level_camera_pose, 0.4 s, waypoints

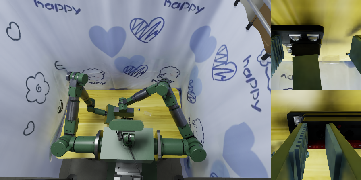R -96 1217 431, -1 99 -11, 100 1 -4, 18. L -121 1231 441, 80 60 -3, 3 0 100, 66. Camera 1252, 0 86 50, 100 1 0
R476804358499599489600501496018 L470808360580560497503500600066

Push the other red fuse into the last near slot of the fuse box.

R476804358499599489600501496033 L470808360580560498503501600066
